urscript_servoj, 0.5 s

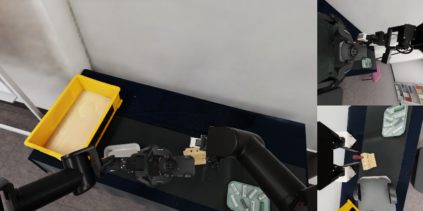R joints -63 -10 89 -46 71 -36 37, 607 -52 126, 38 5 -93, -14 99 -1, 53. L joints -19 41 -58 -76 16 -17 -24, 444 51 220, 38 -82 -43, -92 -28 -26, 76. Camera 179 20 1058, 51 17 -84, 31 -95 0
servoj([-1.0933, -0.1723, 1.5594, -0.8028, 1.2429, -0.6338, 0.6507]) # right
rq_move(92) # right
servoj([-0.3380, 0.7141, -1.0191, -1.3217, 0.2781, -0.2907, -0.4255]) # left
rq_move(20) # left

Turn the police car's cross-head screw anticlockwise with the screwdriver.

servoj([-1.0913, -0.1709, 1.5588, -0.8029, 1.2415, -0.6297, 0.6537]) # right
rq_move(216) # right
rq_move(145) # left
